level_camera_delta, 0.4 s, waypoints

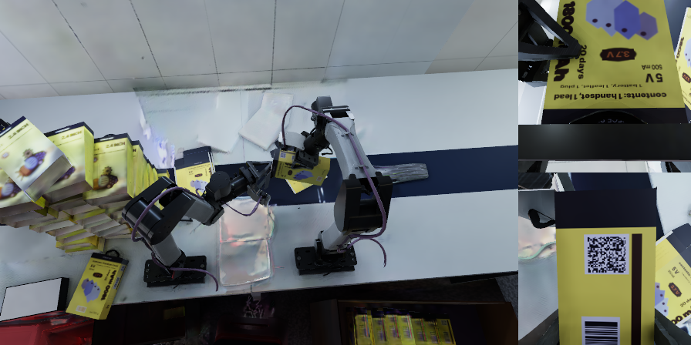R 113 767 441, -42 91 1, 18 7 98, 44. L 20 794 418, 83 7 55, -7 100 -2, 72. Camera 968, -1 89 46, 100 1 0

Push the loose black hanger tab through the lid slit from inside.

R502500507504501500489 L487505499498501502499
